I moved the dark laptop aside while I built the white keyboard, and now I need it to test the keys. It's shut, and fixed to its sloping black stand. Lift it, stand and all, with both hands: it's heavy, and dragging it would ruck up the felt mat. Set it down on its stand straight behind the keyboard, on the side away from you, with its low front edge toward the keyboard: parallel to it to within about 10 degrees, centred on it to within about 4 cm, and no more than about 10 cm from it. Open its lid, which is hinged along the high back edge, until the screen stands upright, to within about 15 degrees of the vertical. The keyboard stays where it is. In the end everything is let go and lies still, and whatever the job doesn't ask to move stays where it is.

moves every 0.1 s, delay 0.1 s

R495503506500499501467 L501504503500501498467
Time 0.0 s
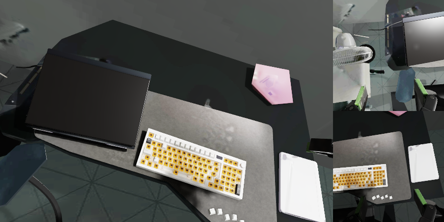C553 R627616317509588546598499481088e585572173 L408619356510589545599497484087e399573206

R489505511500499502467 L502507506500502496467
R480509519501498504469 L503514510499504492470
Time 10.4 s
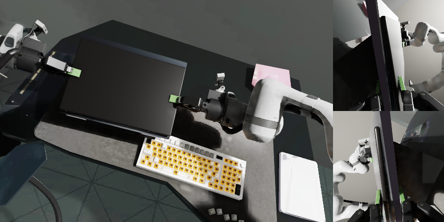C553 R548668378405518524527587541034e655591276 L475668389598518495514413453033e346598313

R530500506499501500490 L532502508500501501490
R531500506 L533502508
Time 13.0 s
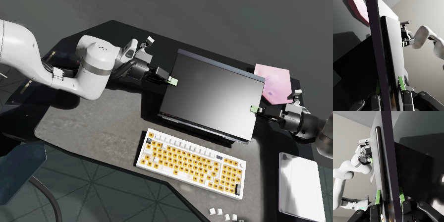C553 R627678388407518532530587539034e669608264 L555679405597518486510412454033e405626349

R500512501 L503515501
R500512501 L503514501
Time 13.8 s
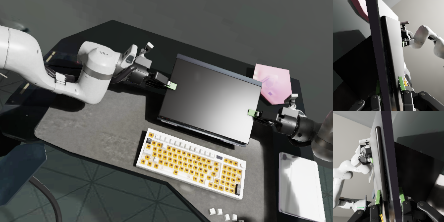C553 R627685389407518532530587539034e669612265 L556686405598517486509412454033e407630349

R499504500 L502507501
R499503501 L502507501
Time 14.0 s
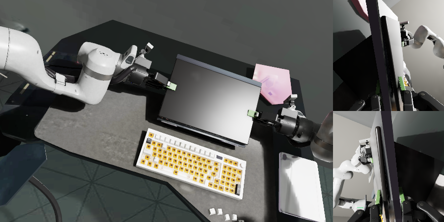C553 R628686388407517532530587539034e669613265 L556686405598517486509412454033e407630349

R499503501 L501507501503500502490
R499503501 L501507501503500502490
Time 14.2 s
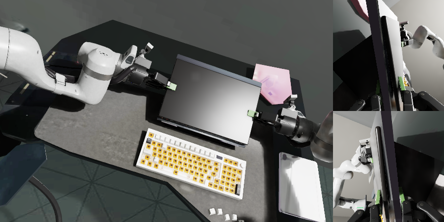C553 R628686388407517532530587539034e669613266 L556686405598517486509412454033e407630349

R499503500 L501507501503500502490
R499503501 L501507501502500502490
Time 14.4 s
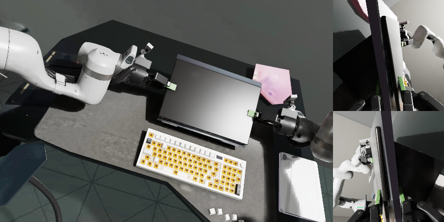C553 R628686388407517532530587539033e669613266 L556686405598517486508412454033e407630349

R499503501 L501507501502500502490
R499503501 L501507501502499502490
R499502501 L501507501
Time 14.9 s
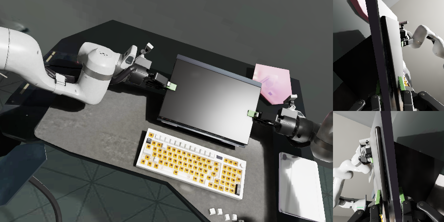C553 R628686388407517532530587539033e669613266 L556686405598517486508412454033e407631349

R499503501499500499517 L501507501502499502517
R500506499499500499511 L500508500501500502510
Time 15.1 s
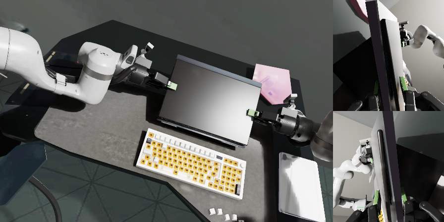C553 R627685389407517532529587539044e669613266 L556686405598517487509412453044e407631349

R502508498 L498507500
R501504498 L498503501
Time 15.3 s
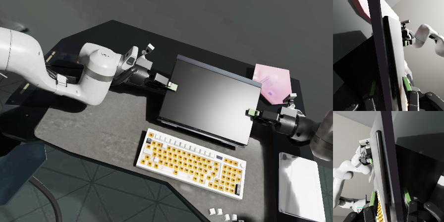C553 R627686389407518532530587539051e669613266 L556687405597518487510413452050e408631349

hold
hold
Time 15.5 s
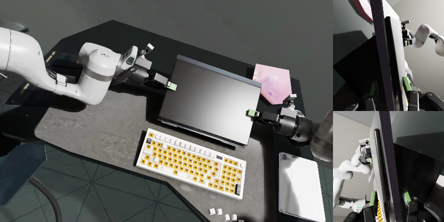C553 R627686389407518532530587539051e669613266 L556688406597518486510413452050e408631349

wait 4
R509499497 L491499501
R517497495 L483497502
R526493491 L472493501
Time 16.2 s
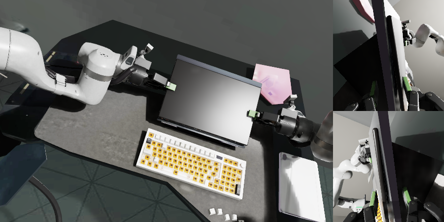C553 R629686388407518532530587539051e669613265 L555688406597519487510413452050e406630349

R527492489 L469491499
R516498481498501497495 L470489498500500500538
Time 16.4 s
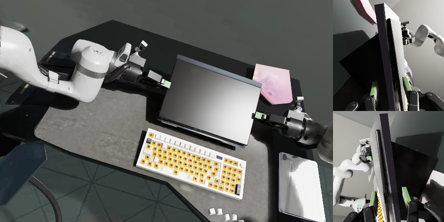C553 R635685386407518532530587539051e670612264 L549686407597519487510413452050e401629349

R505504473497502494495 L473488498500500500538
R495506468497503492500 L478480495500500500535
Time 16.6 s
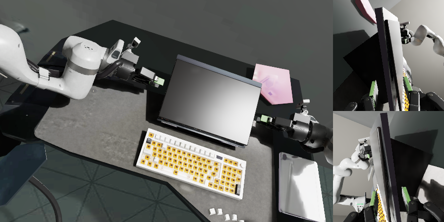C553 R638685382408521532533587537047e670610260 L542684407597519487510413452057e396626348

R495505469497504493500e503474469 L481474494500500500526
R496502483498503497500e503488480 L490482495500500500517
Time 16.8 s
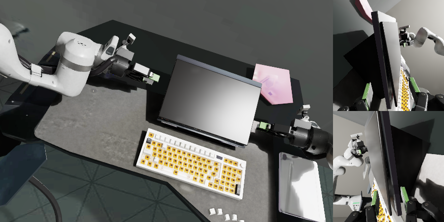C553 R637686375410527534539586534045e670603255 L538680407597519487510413452076e391623347

R494503486499502497500 L494485495500500500507
R492504487499501496500 L497484494
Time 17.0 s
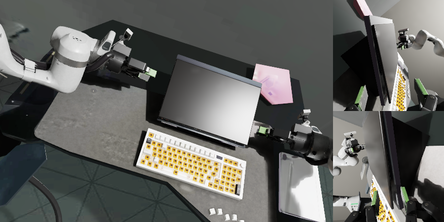C553 R636687371411529535541585532045e671600250 L536676406597519487511413452088e388619347

R490504483498502495500 L494479494
R495500488499502497500 L493487496
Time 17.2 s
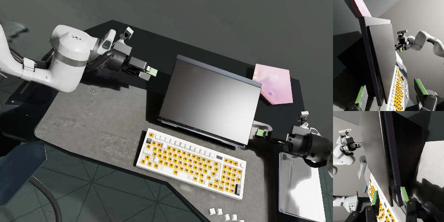C553 R634688368412533535544584531045e670598249 L535673405597519486510413452088e387618346

R497500492 L497492496
R494501495499501499500 L500492497
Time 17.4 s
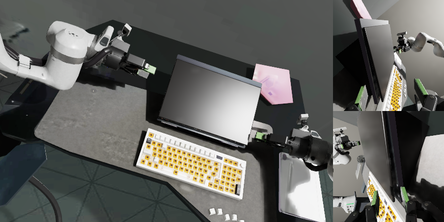C553 R633688366414535536546583530045e669595247 L534670404597519486510413452088e385615345

R494501494 L499489497
R496499494499501498500 L497490497
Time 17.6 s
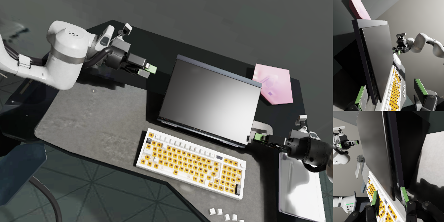C553 R632689365414536536547583529045e669594246 L534669403597519486510413452088e385615345

R497499494 L497492497
R496501495500501498500 L498493498
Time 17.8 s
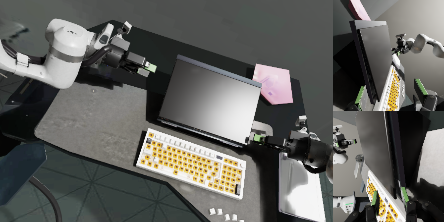C553 R631689363414537536548583529045e669592245 L533667403597519486510413452088e384614345

R495501496 L499493498
R497500496499501499500 L499493498
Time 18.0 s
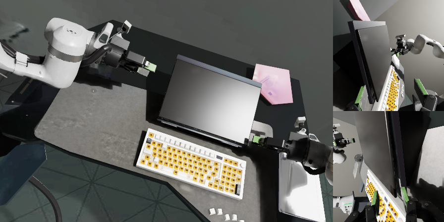C553 R630690362415538537549582528045e668592244 L533666402597519486510413452088e384613344

R499499498 L499496498
L499498499
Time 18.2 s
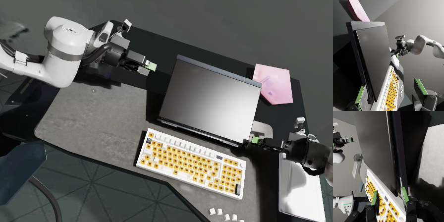C553 R630690361415539537550582528045e668591244 L533665402597519486510413452088e383612344

hold
hold
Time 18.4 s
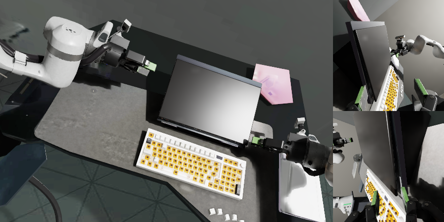C553 R630690361415539537550582528045e668590244 L533665402597519486510413452088e383612344

hold
hold
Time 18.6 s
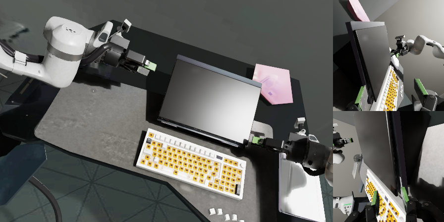C553 R630689361416539537550582527045e668590244 L533664402597519486510413452088e383612344

hold
hold
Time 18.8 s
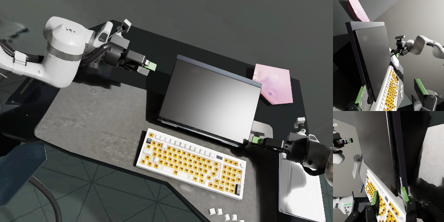C553 R630689362416539537550582527045e668590244 L533664402597519487510413452088e383612344

R494503502
R489507503
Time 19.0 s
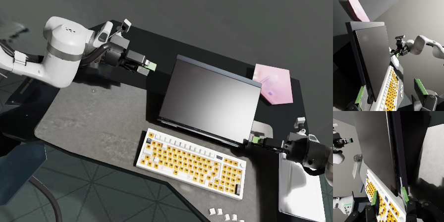C553 R629689362415539537550582527045e668590244 L533664402597519487510413452088e383612344

R488507504
R491505504
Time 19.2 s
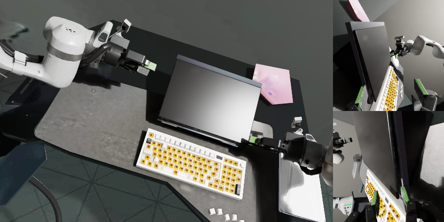C553 R627691362415539537550582527045e668591245 L533664402597519487510413452088e383612344

R495501502
R494500501
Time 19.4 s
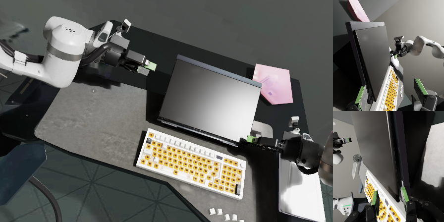C553 R625691363415539537550582527045e668591246 L533664402597519487510413452088e383612344

R495497500500500501500
R497494499498499502500
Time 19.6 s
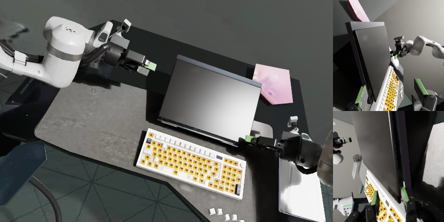C553 R625691363415539537550582527045e668591246 L533664402597519487510413452088e383612344

R499488497496498506500
R500483494494496509500
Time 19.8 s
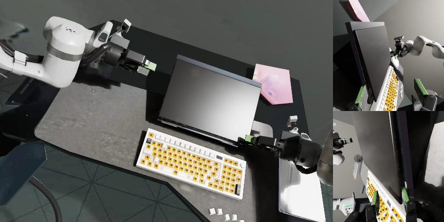C553 R624690363414538536548584525045e668591246 L533664402597519487510413452088e383612344

R500476494492496513500
R500473494490496515500
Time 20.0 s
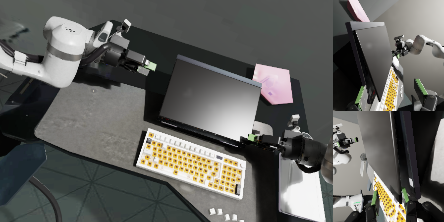C553 R624686361411533532541589522046e668591246 L533664402597519487510413452088e383612344

R499469495488496515500
R498468497487497514500e504508500
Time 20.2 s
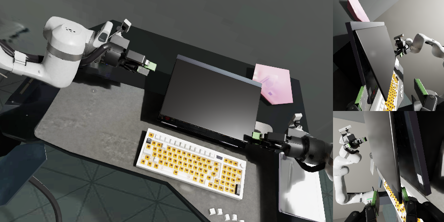C553 R624680360407525527530594515046e668592247 L533664402597519487510413452088e383612344

R496466500485498512500e501502499
R495462502484500512500
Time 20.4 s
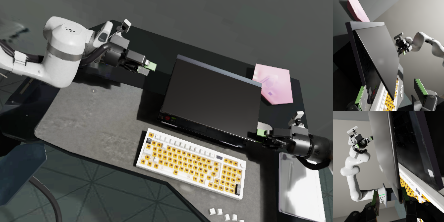C553 R624674359405519523521598505046e668592247 L533664402597519487510413452088e383612344

R496461505484500510500
R497461507483500508500
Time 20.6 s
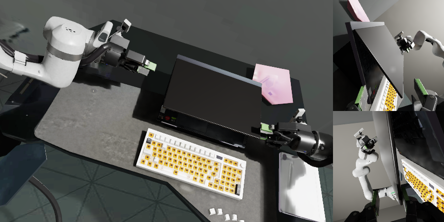C553 R623667360403514522512599493046e668592247 L533664402597519487510413452088e383612344

R499462510483500508500
R500462512483500509500e497497504
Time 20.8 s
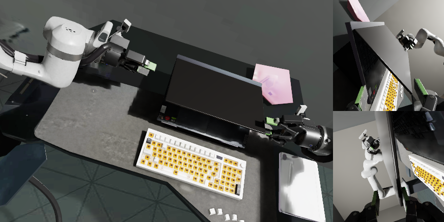C553 R623659361403511520507598480046e666589248 L533664402597519487510413452088e383612344

R502464515483501509500e499500504
R503465517483502508500
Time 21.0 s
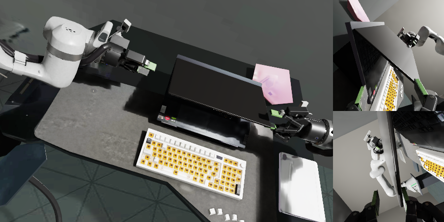C553 R624652364402507520500595467046e665588249 L533664402597519487510413452088e383612344

R503467520483502508500
R504467523482502507500
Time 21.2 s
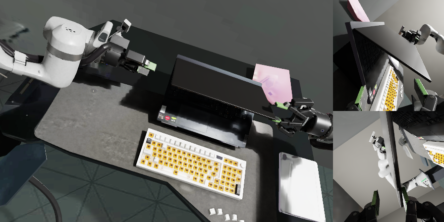C553 R625645367402504521494589455046e665587250 L533664402597519487510413452088e383612344

R504470525483502507500
R505474525483502506500e498504511
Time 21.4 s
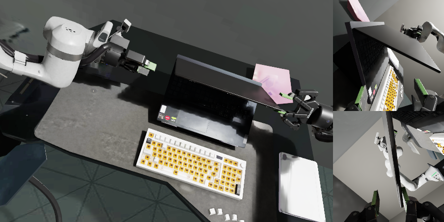C553 R626638372402501522488582444046e664587252 L533664402597519487510413452088e383612344

R505477525483502506500e499506512
R506477527484503507500
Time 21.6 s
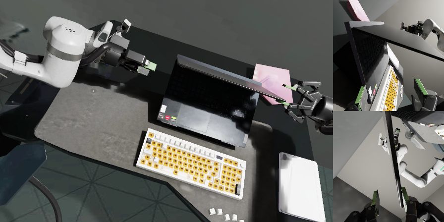C553 R627633377403500523484573434046e663587254 L533664402597519487510413452088e383612344

R507479530484503506500
R507481531483503506500
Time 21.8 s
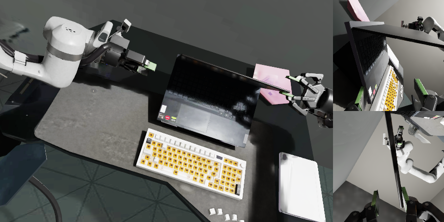C553 R628629382403498525479564426046e663588257 L533664402597519487510413452088e383612344

R507484533483503505500
R507486533483503506500
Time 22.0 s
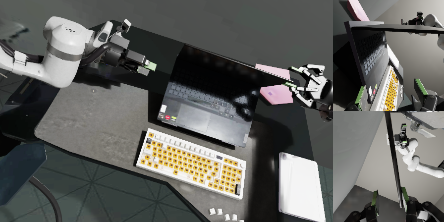C553 R629625388404497527475552418046e662588261 L533664402597519487510413452088e383612344

R508489534483503505500
R508490535483503505500
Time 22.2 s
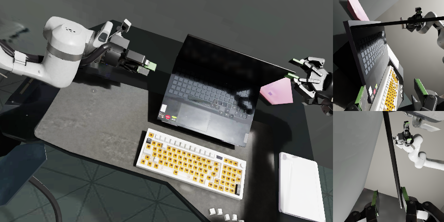C553 R631622394405497530472540413046e661590265 L533664402597519487510413452088e383612344

R508493535483504505500
R509495535483504505500e496519522
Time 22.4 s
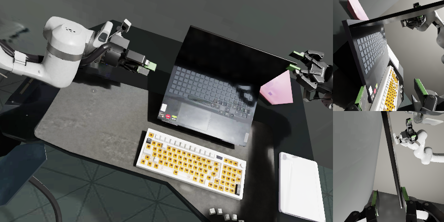C553 R632621401405498532468528409046e659592269 L533664402597519487510413452088e383612344

R509499535483503504500e495523524
R509502536482503503500
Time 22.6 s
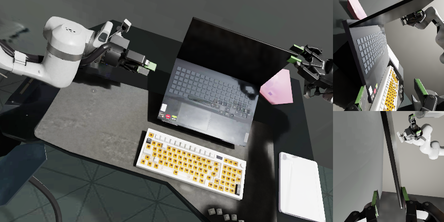C553 R634619408406498535465514407046e658595274 L533664402597519487510413452088e383612344

R507504530486503502500
R506505522490503501500
